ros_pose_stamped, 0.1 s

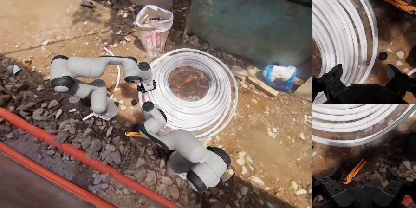R 92 -30 370, 2 -2 -100, -31 -95 1, 85. L 271 136 411, 1 -1 -100, -83 56 -1, 85. Camera -160 -254 1614, 29 20 -93, 58 -81 0
right_pose: {position: {x: 0.0921, y: -0.0299, z: 0.3701}, orientation: {x: 0.988, y: -0.157, z: 0.011, w: 0.007}}
right_gripper: {position: 0.0849}
left_pose: {position: {x: 0.2711, y: 0.1355, z: 0.4106}, orientation: {x: -0.469, y: 0.883, z: -0.005, w: 0.002}}
left_gripper: {position: 0.0850}

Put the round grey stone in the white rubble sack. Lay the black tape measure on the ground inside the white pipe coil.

right_pose: {position: {x: 0.1124, y: 0.0096, z: 0.3474}, orientation: {x: 0.985, y: -0.174, z: 0.017, w: 0.006}}
left_pose: {position: {x: 0.3261, y: 0.1620, z: 0.3843}, orientation: {x: -0.563, y: 0.827, z: -0.004, w: 0.003}}
